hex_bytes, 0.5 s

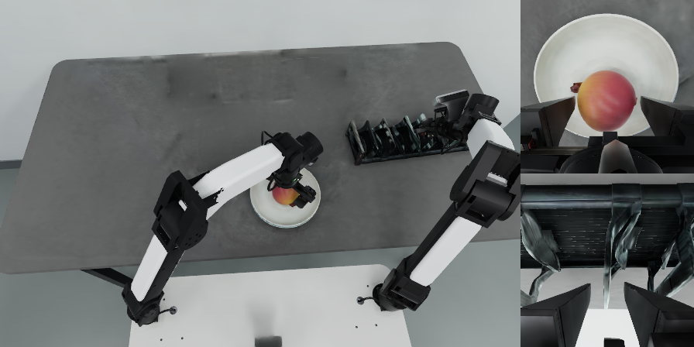R 509 790 583, -9 77 63, -99 0 -14, 33. L 72 794 374, 6 99 11, -73 -3 68, 87. Camera 859, 0 88 47, 100 0 0

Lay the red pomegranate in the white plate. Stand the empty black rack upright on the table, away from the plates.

82E87A5108008008009C28D18234B3800800800002
